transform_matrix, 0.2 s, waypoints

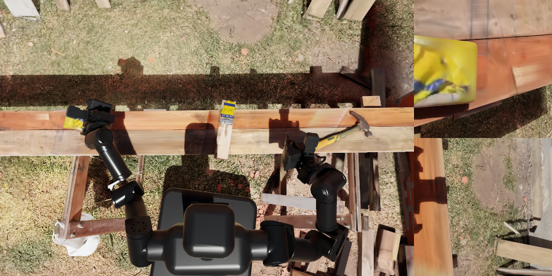R 430 -399 143, 79 -7 -61, -9 -100 0, 87. L 514 583 49, 10 67 -73, 99 -14 0, 105. Camera 149 5 1471, 20 0 -98, 0 -100 0
right matrix: 0.611 -0.092 0.787 0.430 -0.058 -0.996 -0.071 -0.399 0.790 -0.002 -0.613 0.143; gripper: 0.087
left matrix: 0.105 0.990 0.096 0.514 0.726 -0.142 0.673 0.583 0.680 -0.001 -0.733 0.049; gripper: 0.105

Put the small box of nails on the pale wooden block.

right matrix: 0.611 -0.092 0.786 0.430 -0.058 -0.996 -0.071 -0.399 0.790 -0.002 -0.614 0.143; gripper: 0.088
left matrix: 0.103 0.990 0.092 0.516 0.735 -0.138 0.664 0.597 0.670 -0.001 -0.742 0.030
